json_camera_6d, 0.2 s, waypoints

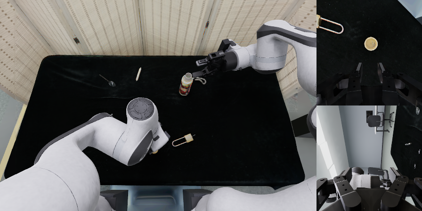R 157 -146 686, -96 26 -11, 0 40 92, 70. L -42 139 733, 1 40 92, -77 59 -25, 30. Camera 852, -1 -40 -92
{"right": {"position": [0.157, -0.146, 0.686], "rotation": [-0.285, -0.878, 0.385, 0.004, 0.401, 0.916], "gripper": 0.070}, "left": {"position": [-0.042, 0.139, 0.733], "rotation": [0.638, 0.703, -0.314, -0.770, 0.586, -0.251], "gripper": 0.030}}

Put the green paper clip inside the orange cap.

{"right": {"position": [0.158, -0.145, 0.686], "rotation": [-0.280, -0.881, 0.382, 0.002, 0.398, 0.918], "gripper": 0.070}, "left": {"position": [-0.045, 0.139, 0.732], "rotation": [0.635, 0.706, -0.313, -0.772, 0.583, -0.252], "gripper": 0.030}}
